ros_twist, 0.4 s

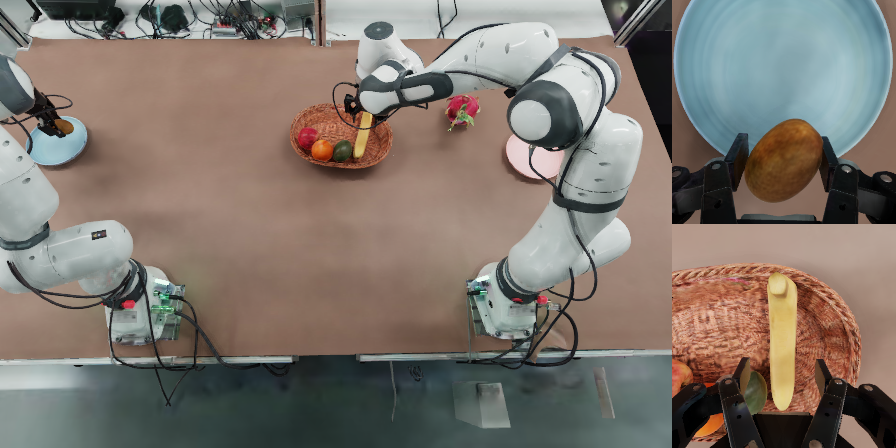R 516 -139 120, 0 0 -100, -24 -97 0, 64. L 535 869 75, 0 0 -100, 92 39 0, 55. Camera -233 -20 1101, 37 -2 -93, -2 -100 1

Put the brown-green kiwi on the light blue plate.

right_twist: {linear: {x: -0.004, y: 0.003, z: -0.096}, angular: {x: 0.00, y: 0.00, z: -0.01}}
right_gripper: {position: 0.064}
left_twist: {linear: {x: 0.000, y: 0.000, z: -0.005}, angular: {x: 0.00, y: 0.00, z: 0.00}}
left_gripper: {position: 0.015}
